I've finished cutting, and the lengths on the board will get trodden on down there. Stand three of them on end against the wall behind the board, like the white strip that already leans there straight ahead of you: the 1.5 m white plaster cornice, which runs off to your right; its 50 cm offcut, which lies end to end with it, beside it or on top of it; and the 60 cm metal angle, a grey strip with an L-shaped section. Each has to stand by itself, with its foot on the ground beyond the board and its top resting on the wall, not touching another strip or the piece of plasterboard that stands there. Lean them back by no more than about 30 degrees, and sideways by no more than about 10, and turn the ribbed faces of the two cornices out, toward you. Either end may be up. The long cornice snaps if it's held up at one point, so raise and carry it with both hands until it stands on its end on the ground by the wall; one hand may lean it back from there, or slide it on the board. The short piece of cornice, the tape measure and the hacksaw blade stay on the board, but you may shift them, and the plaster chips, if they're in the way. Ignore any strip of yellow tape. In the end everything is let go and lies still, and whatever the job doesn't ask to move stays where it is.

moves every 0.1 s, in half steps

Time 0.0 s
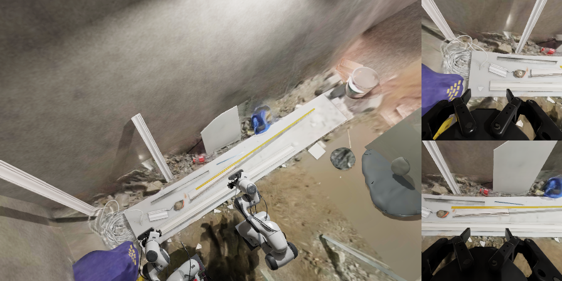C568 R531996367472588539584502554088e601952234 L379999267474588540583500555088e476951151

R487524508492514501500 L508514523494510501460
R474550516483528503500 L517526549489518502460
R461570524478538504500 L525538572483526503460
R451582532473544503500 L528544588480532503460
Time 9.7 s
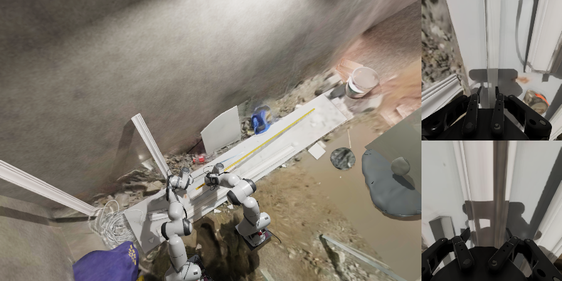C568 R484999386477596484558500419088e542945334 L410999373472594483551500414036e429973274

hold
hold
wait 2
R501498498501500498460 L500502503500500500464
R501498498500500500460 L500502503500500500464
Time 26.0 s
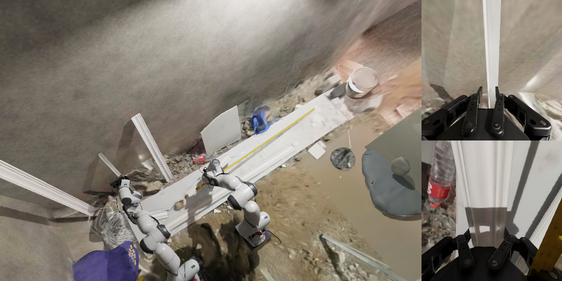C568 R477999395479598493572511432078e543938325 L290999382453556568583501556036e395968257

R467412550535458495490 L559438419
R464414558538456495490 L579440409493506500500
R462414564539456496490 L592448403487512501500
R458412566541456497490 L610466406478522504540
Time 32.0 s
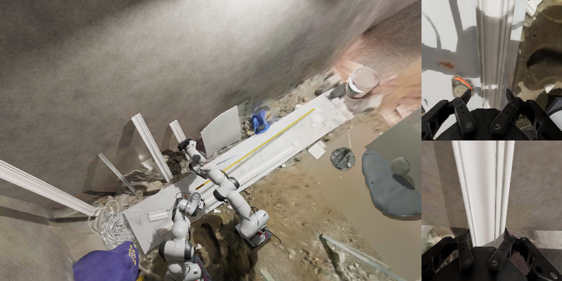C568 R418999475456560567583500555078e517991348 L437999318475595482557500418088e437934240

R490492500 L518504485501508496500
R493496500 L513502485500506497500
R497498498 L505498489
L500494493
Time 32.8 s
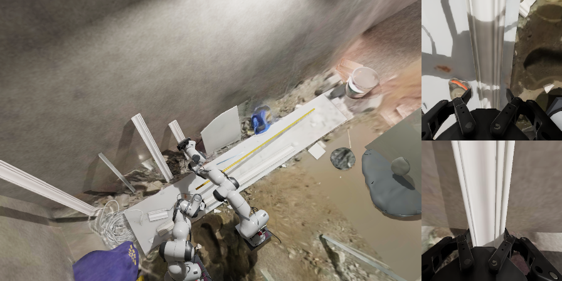C568 R416999475455559567583499556078e517992348 L440999317475595483554499416088e437934239

R504500501 L497498498
hold
hold
hold
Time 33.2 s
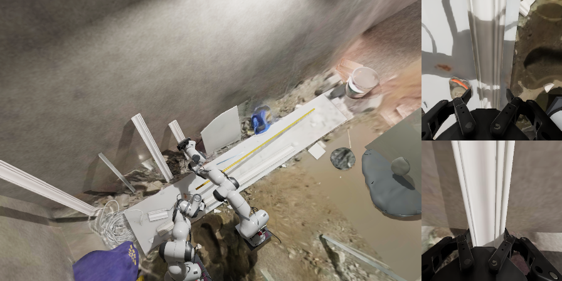C568 R416999475455559567583499556078e517992348 L439999316475595483554499416088e437933238

hold
hold
hold
hold
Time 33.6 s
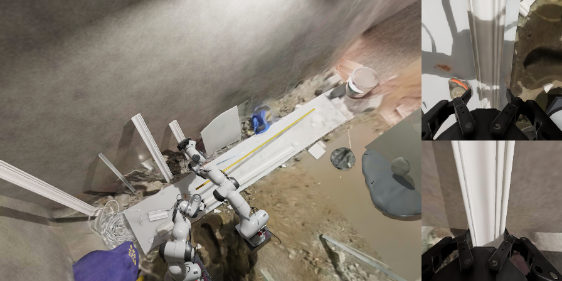C568 R416999475455559567583499556078e517992348 L439999316476596483554499416088e437933238

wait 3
R500504497
R500506497
R498504499498500499514
R498502499498500499511
R498502499500500500511
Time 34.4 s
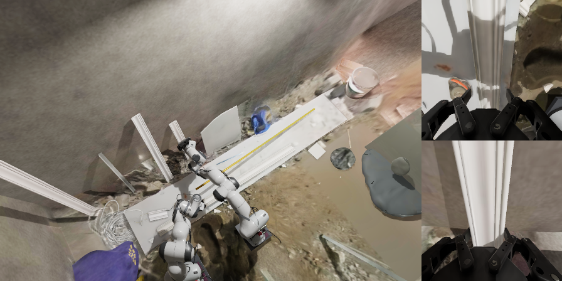C568 R417999475456559567583499556085e517992348 L439999316476596483554499416088e437933238

R498502499500500500507
R500508497
R500512497
R500514497
R500514497
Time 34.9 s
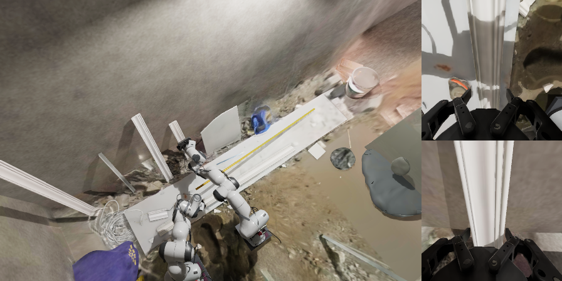C568 R416999475455559567583499556088e517992348 L439999316476596483554499416088e437933238

R501512498
R500508500
R502504501
R520476472
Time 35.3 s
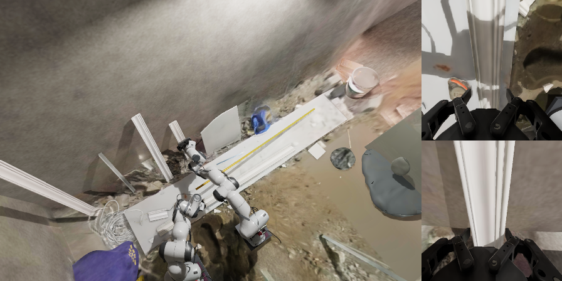C568 R417999474456559567583499556088e517991347 L439999316476595483554499416088e437933238

R539448444
R556436424496504502500
R572430411490508503500
R579436409487510501500
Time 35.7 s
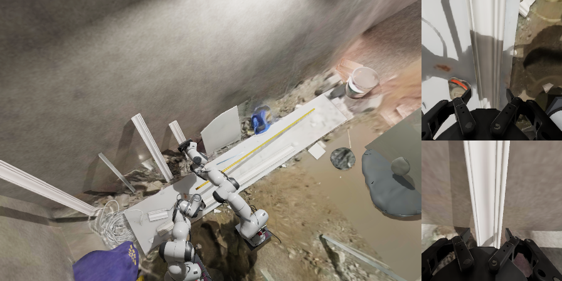C568 R421999469456558568583498555088e517978343 L439999316476596483554499416088e437933238

R590452407482514502500
R595468406479518502500
R596480409478520504500
R598490410475522504500
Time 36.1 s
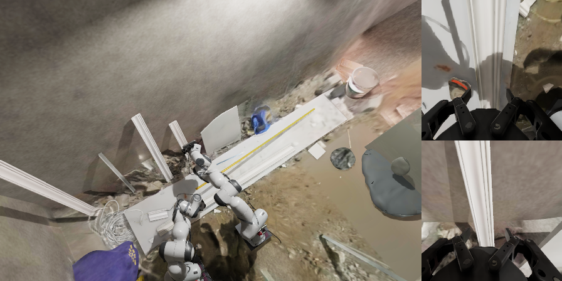C568 R431999462461563567587501549088e519963336 L439999317476596483554499416088e437933238

R596494411474524506500
R596496416472524505500
R596498416472526505500
R596498416473528503500
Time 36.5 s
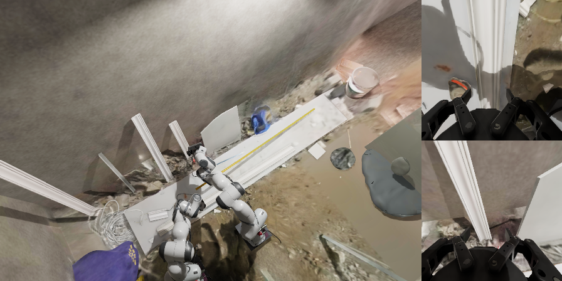C568 R446999453469570564593508536088e524951328 L439999317476596483554499416088e437933238

R590500417473528503500
R589504416475528504500
R586506416477528506500
R586506419478528504500
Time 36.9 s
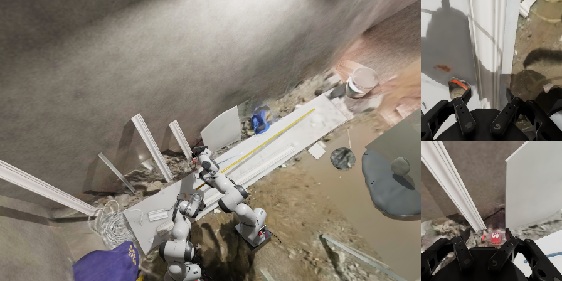C568 R460999445478577560597511521088e528944321 L439999317476596483554499416088e437933238

R585508420478528504500
R584510419479530505500
R581510423481530506500
R580514421481530506500
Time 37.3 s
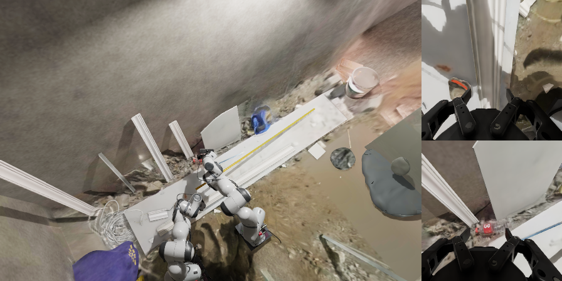C568 R473999438486581556599514505088e531939315 L439999317476596483554499416088e437933238

R578516423482530505500
R577516425482528505500
R576516426485528504500
R578516428485528504500
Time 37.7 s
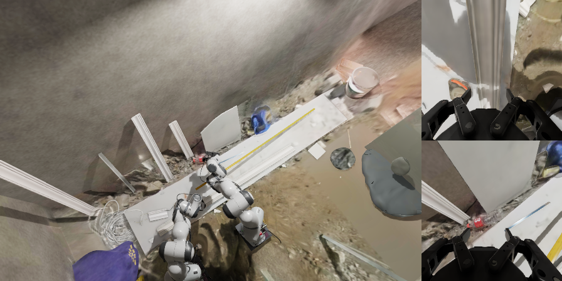C568 R485999430493586551598514488088e535935310 L439999317476596483554499416088e437933238

R575516428486528502500
R575518428486530502500
R573518427488530504500
R571518430488528504500
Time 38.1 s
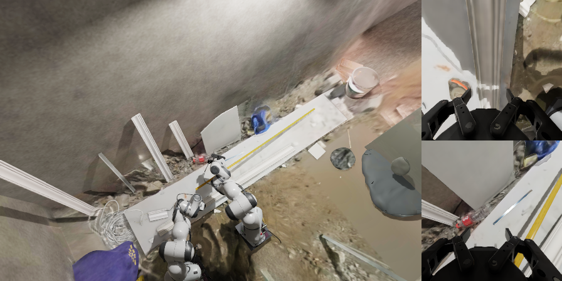C568 R496999423501588547596513474088e539932307 L439999316476595483554499416088e437933238

R572518429487528505500
R571518430487530505500
R570516432487528505500
R569516433488528506500
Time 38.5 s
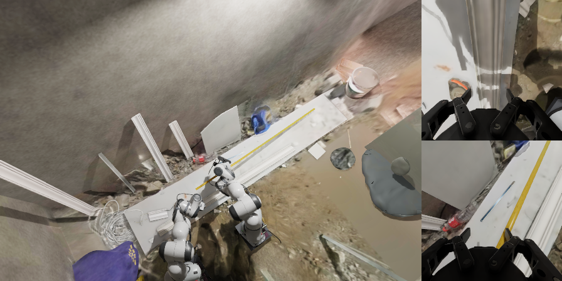C568 R509999416508591541590511458088e546929305 L439999317476595483554499416088e437933238

R569516433488528506500
R566516434488528506500
R566516434488528506500
R565516436488530506500
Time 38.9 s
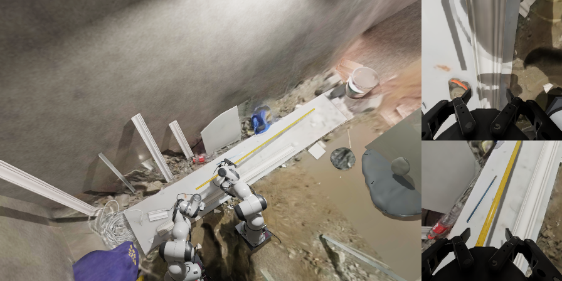C568 R522999408513593534582508444088e554927305 L439999317476595483554499416088e437933238

R564516437488528506500
R567514439490530508500
R570514442491530506500
R570514446491530506500
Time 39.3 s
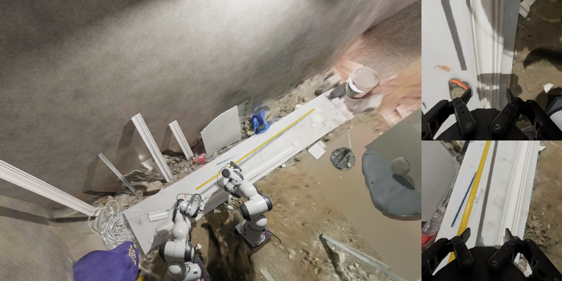C568 R534999398518595524571504429088e563926305 L439999317476595483554499416088e437933238

R568518448491528506500
R568520452493526507500
R562522458494524505500
R545514468497518505500
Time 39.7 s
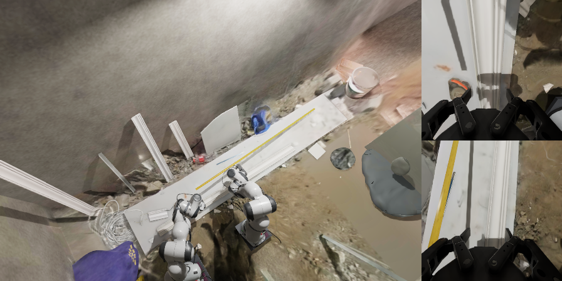C568 R545999391520597515560500420088e569926305 L439999317476595483554499416088e437933238

R529518479499512504500
R517522490500508503500
R512526496503506502500
R509528501503506502500
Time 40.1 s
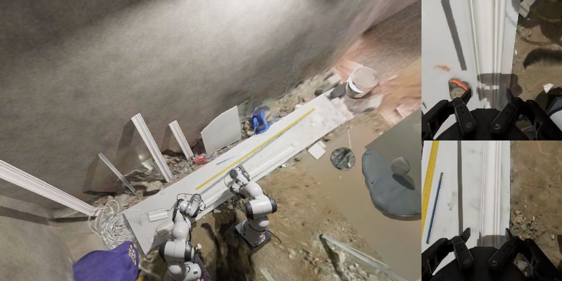C568 R549999388519597512555500417088e568926305 L439999317476595483554499416088e437933238

R508526506
R507524507
R506522509
R504520508503498500500
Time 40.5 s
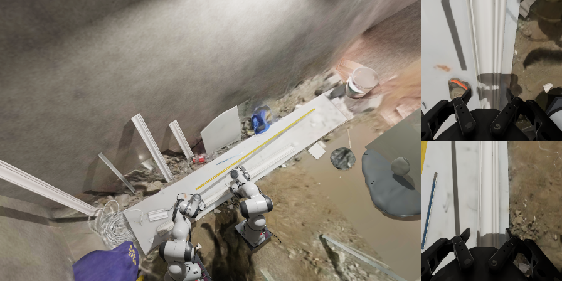C568 R551999388519597512553499415088e562927306 L439999317476595483554499416088e437933238

R504520505
R501516506
R495510507
R493506507
